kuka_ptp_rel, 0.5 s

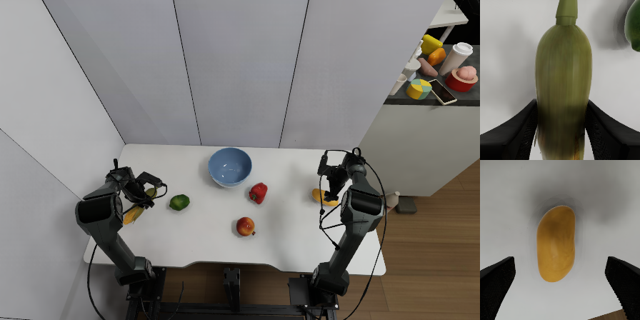R joints -18 114 -80 6 58 -87, 381 -392 96, 4 9 -99, 93 -37 1, 96. L joints 15 102 -55 -1 47 44, 291 393 83, 1 0 -100, -46 -89 -1, 47. Camera -170 -36 1091, 57 3 -82, 4 -100 0

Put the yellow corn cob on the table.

R: GRIP(96.3)
L: PTP_REL {A1 1.43, A2 5.02, A3 0.34, A4 -0.37, A5 -4.61, A6 0.12}
L: GRIP(42.0)
